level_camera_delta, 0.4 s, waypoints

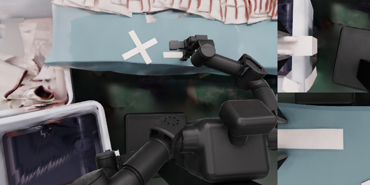R 446 1135 392, 0 100 0, -5 0 100, 54. L 21 1131 -193, 0 100 2, 21 2 -98, 32. Camera 1149, 16 98 13, 99 -16 0

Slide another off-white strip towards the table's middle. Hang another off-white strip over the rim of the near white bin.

R498500500500499500499 L506550472499499499468
